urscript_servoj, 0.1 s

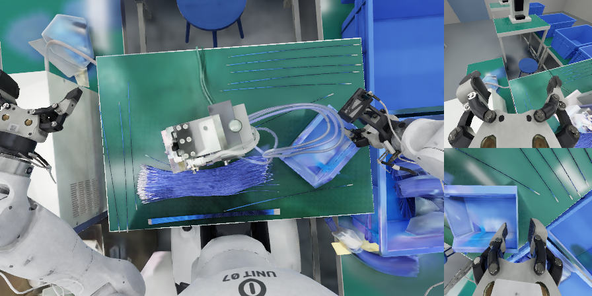R joints -114 8 98 -121 -13 -8 41, 349 -306 73, 30 29 -91, 71 -70 1, 45. L joints 83 -84 -122 -127 50 -32 -63, 460 338 269, 93 -28 -25, -29 -96 1, 120. Camera 310 25 750, 0 0 -100, -8 -100 0
servoj([-1.9919, 0.1444, 1.7038, -2.1041, -0.2195, -0.1317, 0.7231]) # right
rq_move(159) # right
servoj([1.4476, -1.4690, -2.1315, -2.2126, 0.8684, -0.5628, -1.0977]) # left
rq_move(0) # left

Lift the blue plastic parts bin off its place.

servoj([-2.1233, 0.2321, 1.7557, -2.0747, -0.1995, -0.1153, 0.6234]) # right
rq_move(170) # right
